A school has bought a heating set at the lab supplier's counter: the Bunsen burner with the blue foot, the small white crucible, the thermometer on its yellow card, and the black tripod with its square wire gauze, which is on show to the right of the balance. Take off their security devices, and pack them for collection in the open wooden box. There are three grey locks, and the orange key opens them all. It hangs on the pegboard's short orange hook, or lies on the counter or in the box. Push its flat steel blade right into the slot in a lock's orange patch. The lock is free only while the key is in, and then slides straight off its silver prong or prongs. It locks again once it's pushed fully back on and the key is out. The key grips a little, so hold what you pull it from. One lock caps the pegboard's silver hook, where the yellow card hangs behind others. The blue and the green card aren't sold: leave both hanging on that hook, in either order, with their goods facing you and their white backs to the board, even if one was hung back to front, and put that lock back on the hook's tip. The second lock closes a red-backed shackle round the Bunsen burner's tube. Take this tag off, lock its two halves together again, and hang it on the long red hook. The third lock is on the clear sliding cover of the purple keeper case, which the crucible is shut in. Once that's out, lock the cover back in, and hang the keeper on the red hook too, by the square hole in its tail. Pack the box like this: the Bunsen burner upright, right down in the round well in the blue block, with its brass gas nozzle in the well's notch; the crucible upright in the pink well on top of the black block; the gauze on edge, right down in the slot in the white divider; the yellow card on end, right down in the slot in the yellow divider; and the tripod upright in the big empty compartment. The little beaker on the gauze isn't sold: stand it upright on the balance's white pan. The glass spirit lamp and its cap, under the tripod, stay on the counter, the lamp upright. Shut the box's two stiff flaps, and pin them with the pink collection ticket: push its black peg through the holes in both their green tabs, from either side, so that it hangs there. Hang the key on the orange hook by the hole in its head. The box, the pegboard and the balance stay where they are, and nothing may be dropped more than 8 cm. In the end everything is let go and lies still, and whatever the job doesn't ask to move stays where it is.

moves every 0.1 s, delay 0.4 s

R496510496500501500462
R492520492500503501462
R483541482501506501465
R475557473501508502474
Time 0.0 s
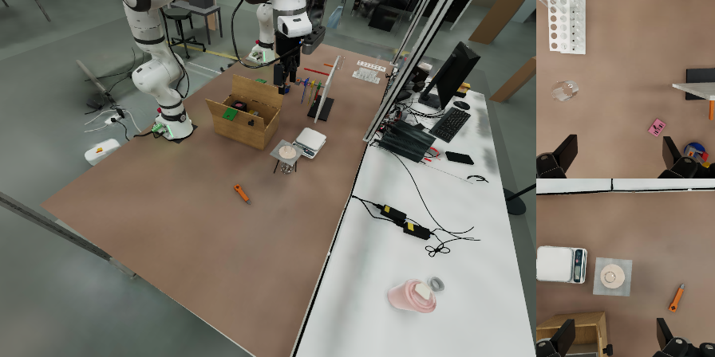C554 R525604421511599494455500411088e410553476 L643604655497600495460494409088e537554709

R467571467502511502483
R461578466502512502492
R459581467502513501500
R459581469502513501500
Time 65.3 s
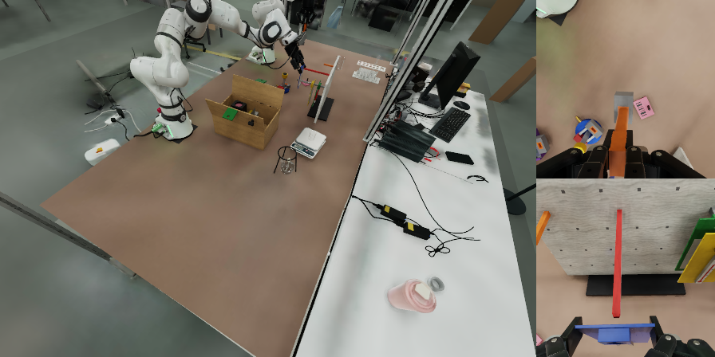C554 R569668585560576476464499407075e420601556 L570636657502600490599500512015e490558752

R498501499
R498501499
R498501499
R498501499
R498501499
R498501499
R498501500
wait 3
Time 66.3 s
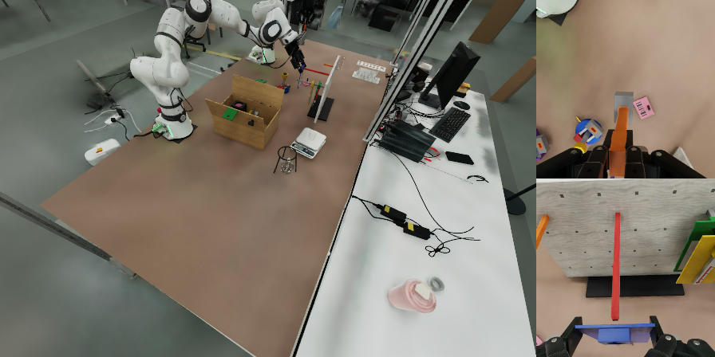C554 R569668585560576476463499407075e420600555 L570636657502600490599500512015e490558752

hold
hold
hold
hold
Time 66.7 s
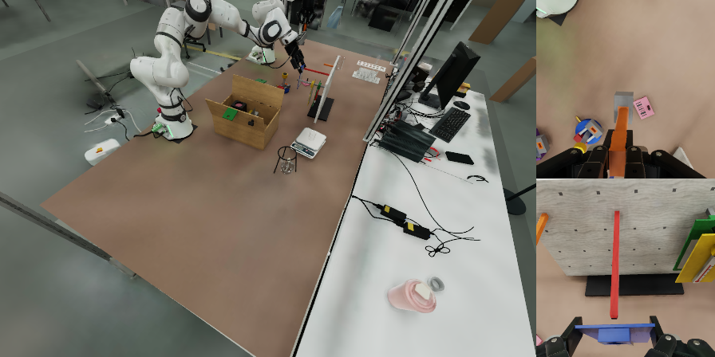C554 R568668585560577476463499407075e420600555 L570636657502600490599500512015e490558752

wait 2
R503497500
R505495500
R505496500
R505496500
R505497500
R505498500
R505498500
R505498500
R505498500
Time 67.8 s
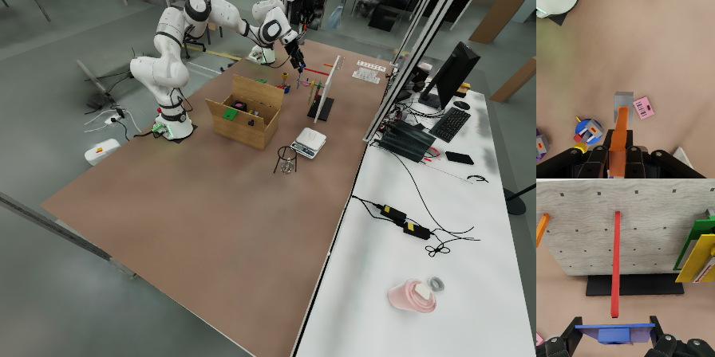C554 R568667585560577476464499407075e420599555 L570636657502600490599500512015e490558752

R505498500
R504499500
R503500501
R501501501
R500502501
R500503501
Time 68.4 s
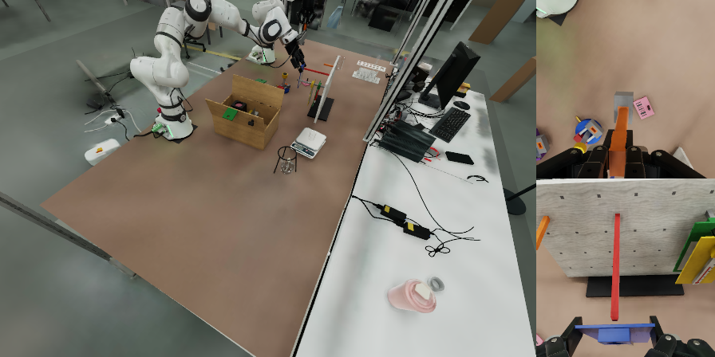C554 R569667585560577476463500407075e420599555 L570636657502600490599500512015e490558752

R500503500
R500503500
R500502500
hold
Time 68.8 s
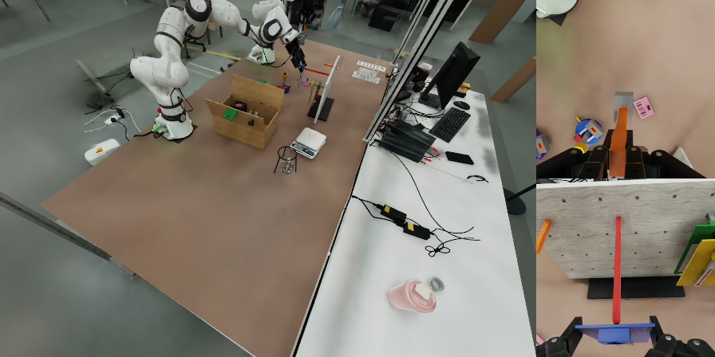C554 R569666585560576476464500407075e420599555 L570636657502600490599500512015e490558752

hold
hold
hold
R502499499
R503500498
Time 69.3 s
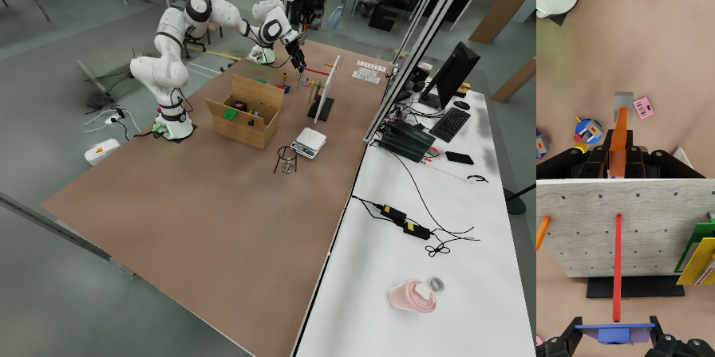C554 R569667585560576476464499407075e420600555 L570636657502600490599500512015e490558752

R504500498
R504500498
R504501499
R504501500
R504501500
R505501500
R505501499
